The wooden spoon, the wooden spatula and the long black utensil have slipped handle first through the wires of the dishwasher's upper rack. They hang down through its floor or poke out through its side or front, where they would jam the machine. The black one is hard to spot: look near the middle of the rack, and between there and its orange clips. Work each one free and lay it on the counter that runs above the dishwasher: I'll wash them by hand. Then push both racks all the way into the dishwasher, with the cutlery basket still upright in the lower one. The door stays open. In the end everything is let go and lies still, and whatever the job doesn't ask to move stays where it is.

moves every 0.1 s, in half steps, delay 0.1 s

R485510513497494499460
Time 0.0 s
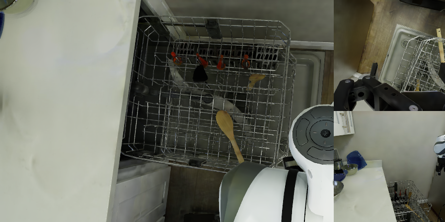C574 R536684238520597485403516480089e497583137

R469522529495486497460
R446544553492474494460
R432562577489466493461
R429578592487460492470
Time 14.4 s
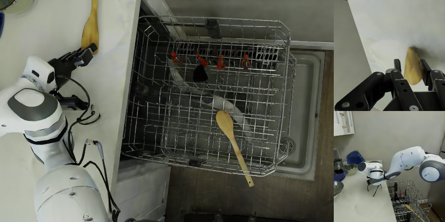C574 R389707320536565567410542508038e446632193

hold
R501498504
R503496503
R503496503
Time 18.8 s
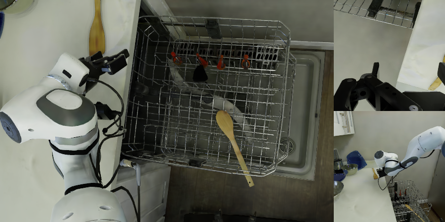C574 R414695311529575560405529509085e465605184

R631590449482498514500
R620600455482498516500
R603610462484500516500
R593618468484500516500
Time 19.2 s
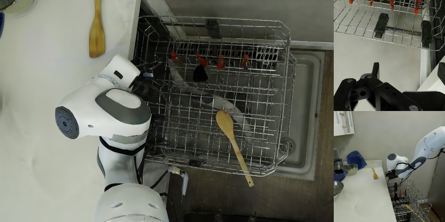C574 R435710306521583552402520508085e474601184

R579626477484500516500
R567636485482498516500
R554644493482498516500
R546648500484498516500
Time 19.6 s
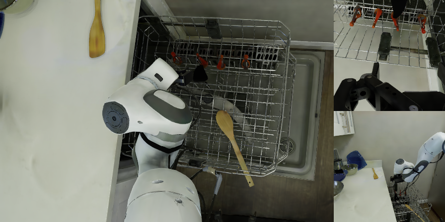C574 R447728303513588546401511508085e478605190

R535652503485498518500
R526654510485498518500
R516648518487498517500
R512644524488498516500
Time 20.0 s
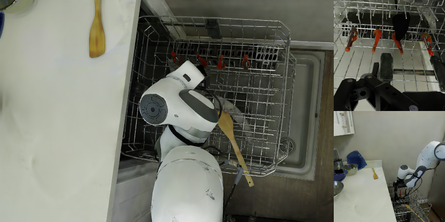C574 R454750302506592538400503508085e482615200

R504632526490498514500
R500622527490498514500
R496604527493498511500
R494590527496498508500
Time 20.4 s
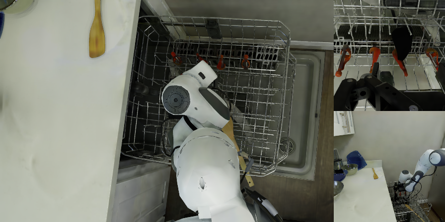C574 R456769304499595532401496510085e486628209

R495574523
R494562519
R492540513
R495524510
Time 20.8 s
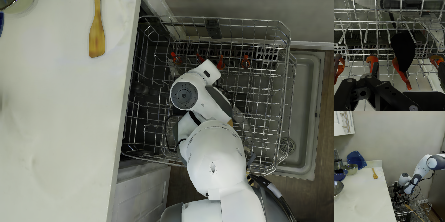C574 R456779306496595531401493510085e488638214

R496512506
R497506503
R496506501
R497508499
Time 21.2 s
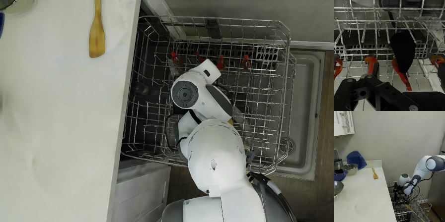C574 R456780308496595531401493510085e488640214

R497508499
R499508498
R499504498
hold
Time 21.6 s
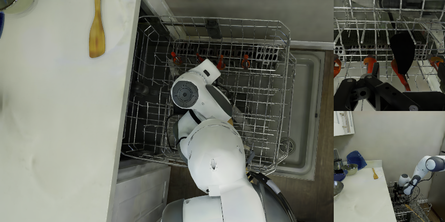C574 R455781307496595531401493509085e488640214

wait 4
R502516508
R503532516
R502548520502502499500
R501560523
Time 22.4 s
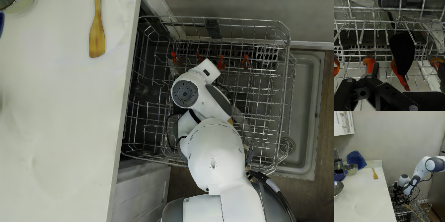C574 R455782308496595531401493509085e487642215

R498564526
R494564527
R495562529
R497562530
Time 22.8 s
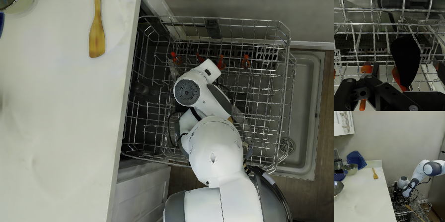C574 R455791310496595531401493509085e486651217

R498558528
R500552527
R500538521500500500460
R499524515500500500460
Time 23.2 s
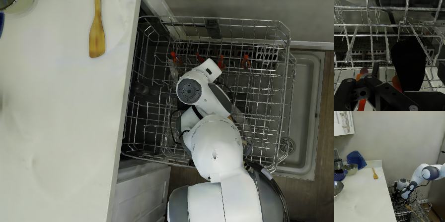C574 R455799313496595532401493509084e486659218

R499512511500500500460
R498506507498502501460
R497502503498502501460
R502504499497502499460
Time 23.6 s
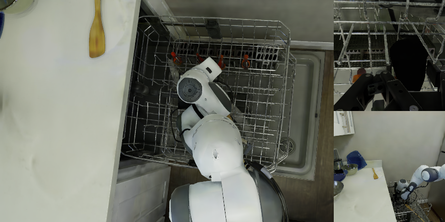C574 R454801315495594533401492509053e486663218

R503506497497500499460
R503506497497500499460
R502494499499500503460
R499480503
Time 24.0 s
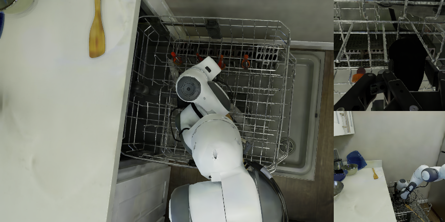C574 R454801315496595532401493509050e486663218

R495464504501500508490
R492450507501500510490
R488432508503500510490
R483418507503500510490
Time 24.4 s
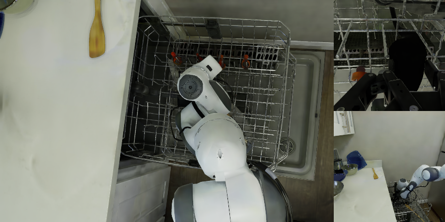C574 R454799316494594532401490509047e488662218

R484408501502500508460
R485404492502500506465
R491402486501500504471
R500500500500500500480
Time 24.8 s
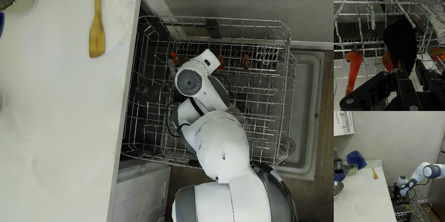C574 R452791320491593534401487510020e489658218

R500500500500500500489
R499512498
R497502503
R496490508
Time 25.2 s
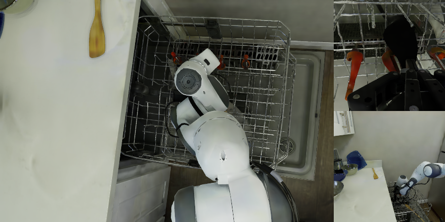C574 R452789319491594534401487510000e489656218

R497486509
R496486508
R496488506
R495490504
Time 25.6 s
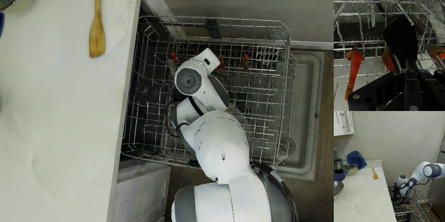C574 R452789320491594534401487510000e489656218

R495490504
R496492501
R500494500
R502496499
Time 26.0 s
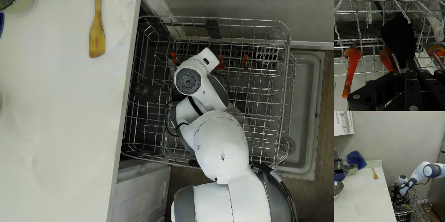C574 R451789321491593535401486510000e489656218

R504496499
R503498497
R503498497
R501498496
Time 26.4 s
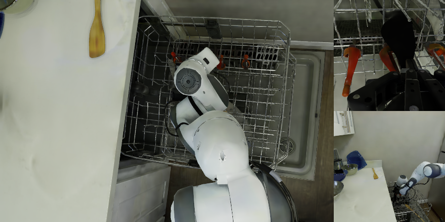C574 R451788321491593535401486509000e489656218

R501500496
R501500496
R501492491496510499540
R503482489491518499540
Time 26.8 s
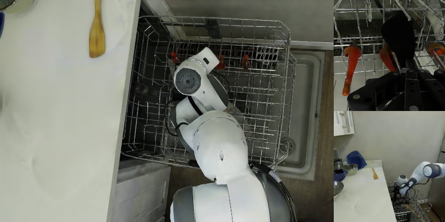C574 R451788321491593535401487510001e488656218

R501478485486532496540
R500476481481542494534
R496480482479548492526
R494484483479550492517
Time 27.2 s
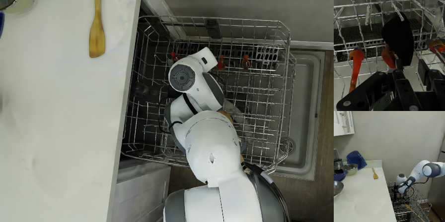C574 R452786320495595532403488520029e486653217

R496490487479552494508
R498496492479554494500
R496500495479554494500
R496502499479554492500
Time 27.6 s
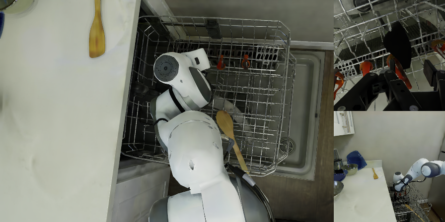C574 R450783316505598520412495546046e479650215

R494502500480552492500
R491506505481552494500
R492514509488538495500
R495520512494526496500
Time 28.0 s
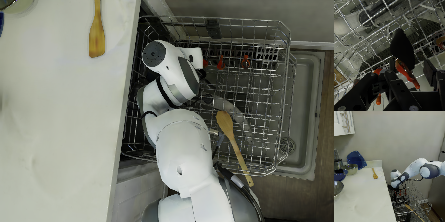C574 R449780314511599508425503566046e475651215

R502526512497516497500
R503526510499510498500
R503522510499508498500
R503518510499508498500
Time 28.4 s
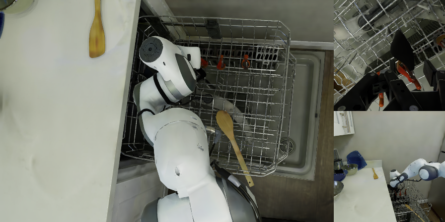C574 R449781314512599505429505570046e474653215

R501512510
R498504513
R498496513
R497492509
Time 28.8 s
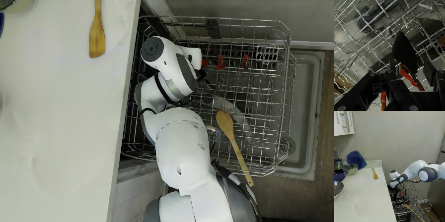C574 R449784315513599504431506572046e474656215

R497494505
R500496500
hold
R503500497
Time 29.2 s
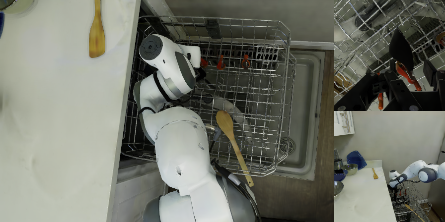C574 R449783316513599505431505573046e474657215

R503500497
R503500497
hold
R501500496
hold
R501500496
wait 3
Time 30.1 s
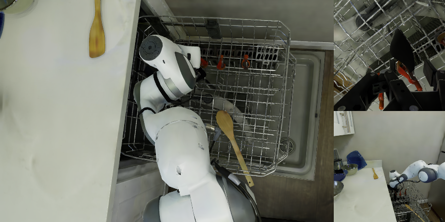C574 R449783316514599505431506572046e474657215

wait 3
R500504500501494497500
R500512500502490493500
R500524500505484490500
R499534503506480487500
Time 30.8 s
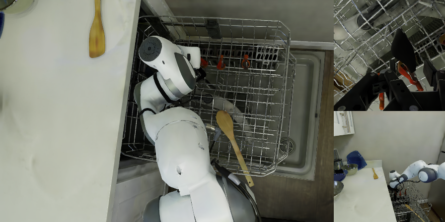C574 R450784315515599505430507571046e474658215

R500546506505484490500
R504552511506486492500
R505542515504490494500
R505540523505492496500
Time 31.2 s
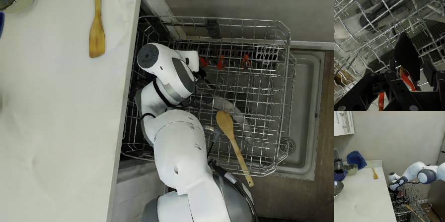C574 R450788313518598506427510567046e473659215

R504534526505494496500
R502534527505492496500
R500530525506492498500
R500530525506492498500
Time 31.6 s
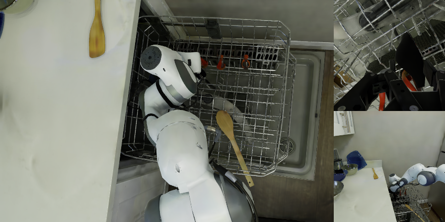C574 R451793313519598507427510567046e473663215

R500528525506492498500
R502528525505492496500
R500526525506492498500
R502526525503492497460
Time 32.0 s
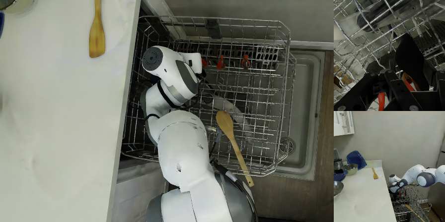C574 R451795314519598507427510567046e473665215

R502526525504492499460
R501526523503492497460
R506528517503494497466
R504522518503494497476
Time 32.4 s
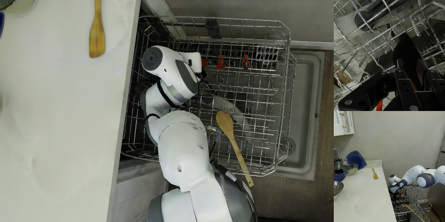C574 R451796315519598508426509567020e472667215

R499514517503494497485
R496506520504494499494
R492496520
R492492515
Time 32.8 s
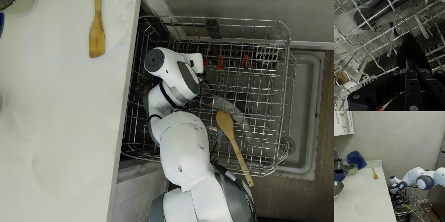C574 R452799315521597509425510565000e472671215

R494492508
R498494501
R501498496
R503500495
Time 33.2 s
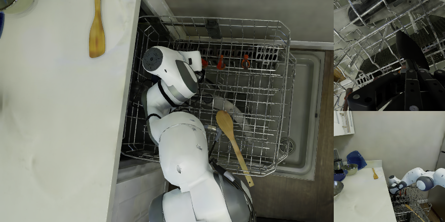C574 R451798317520597510424509565000e472672215

R503500495
R503500495
R503500495
R503500495
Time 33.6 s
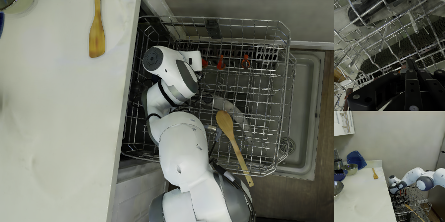C574 R451798317520597510424509565000e472672215

R501500496
R501500496
R501500496
hold
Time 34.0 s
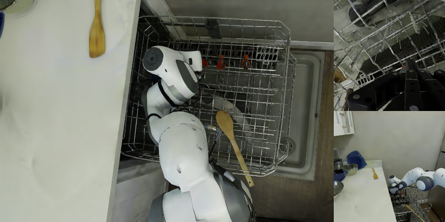C574 R452798317520597510425509565000e472672215

hold
hold
hold
hold
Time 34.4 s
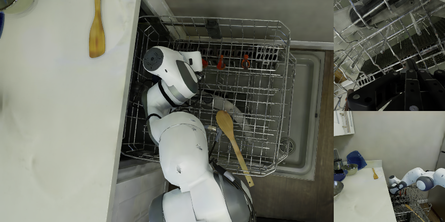C574 R452799317520597509425510565000e472672215

hold
R497484497498508501540
R496472495498514501540
R501448483496530501540
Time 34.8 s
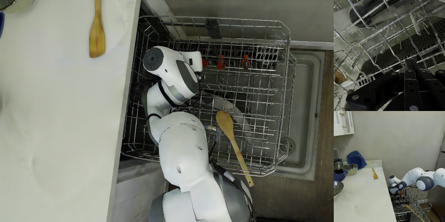C574 R452798317520598509425509565007e472671215

R505430471496542501536
R514422453494552502527
R524420438494556500518
R537426425494558500510
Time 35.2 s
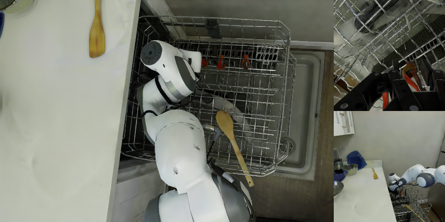C574 R452791314519598504438509578042e472664215

R544432416494560500500
R549440411494560500500
R551444410494560500500
R551450410494560500500
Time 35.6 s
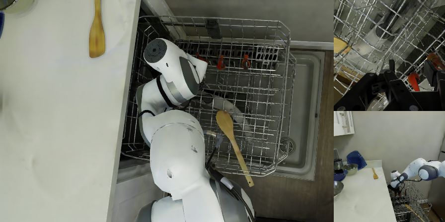C574 R457782305518598495462512592047e473649214

R549454413496560501500
R550458414496560501500
R551462416499560503500
R549466419499560503500
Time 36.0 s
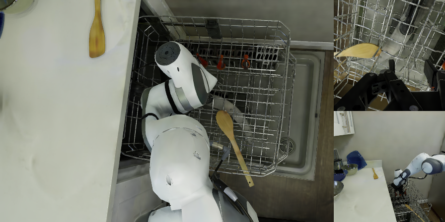C574 R465777292515598486489516598047e475637211

R547470419501558502500
R546472422501558502500
R545474424501558502500
R545476424501558502500
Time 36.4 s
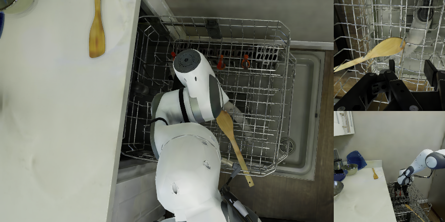C574 R472774280509597479517519597047e478628208

R546480426501558502500
R546484428501560502500
R547486430501560502500
R545490431501558502500
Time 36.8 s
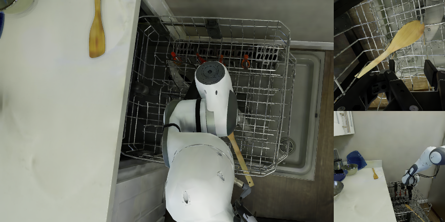C574 R480772268501597475543522587047e482621204

R544494433500558500500
R542498434500558500500
R542504436502558499500
R537510440502556499500
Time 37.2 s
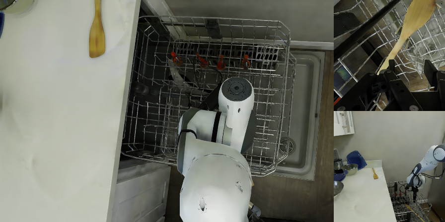C574 R487773255492596473566525571047e487616202

R537516444500554500500
R527520453500550500500
R518524465502546499500
R509532476502538499500
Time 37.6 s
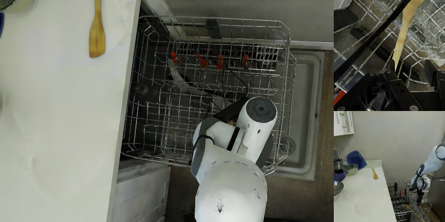C574 R493777244484595474581527551047e490614201

R503540482502532499500
R496544495504522499500
R492550502504514499500
R492540513504508499500
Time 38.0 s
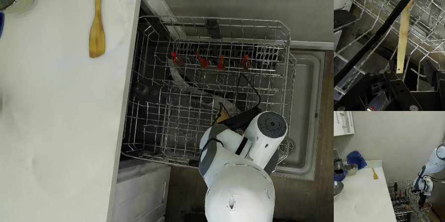C574 R494780238481595475587528540047e493615202

R494528521504506499500
R496518527504504499500
R495510531506504498500
R496510533506504498500
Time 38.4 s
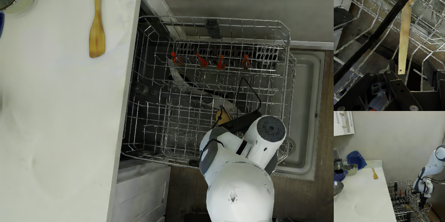C574 R494784236480595475588528537047e493617203

R495510531506504498500
R496510527
R498510520
R500508513
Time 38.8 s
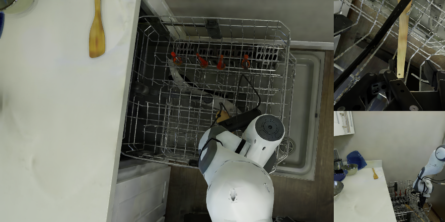C574 R493784239481596478589527537047e494618204

R500506506
R500502500
hold
hold
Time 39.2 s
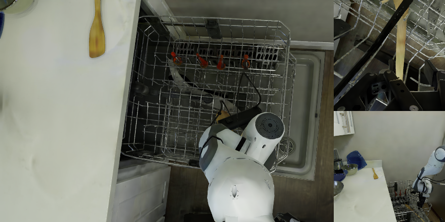C574 R493786240481596478589526536048e494619205

R501496497
R501496497
R501496497
R501496497
R501496497
R501496497
R501496497
R496514495
R492530490500496500500
R489546487
R488560483
R489566485
